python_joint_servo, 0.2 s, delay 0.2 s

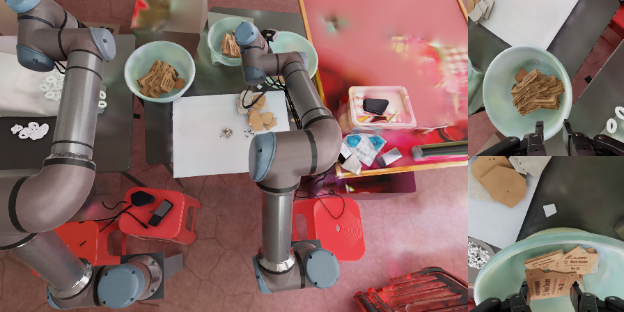R joints 92 -45 66 -123 -119 64, 809 -269 126, 19 -48 -85, 90 42 -4, 49. L joints 89 -61 63 -104 -104 -38, 751 356 311, 20 -25 -95, -55 77 -32, 25. Camera 108 -6 1108, 29 -6 -95, -8 -100 4
right.servo_j([1.610, -0.780, 1.157, -2.148, -2.075, 1.122])
right.gripper.move(0.049)
left.servo_j([1.547, -1.066, 1.099, -1.811, -1.817, -0.664])
left.gripper.move(0.025)

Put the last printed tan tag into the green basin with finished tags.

right.servo_j([1.483, -0.510, 0.926, -2.322, -1.917, 0.786])
right.gripper.move(0.038)
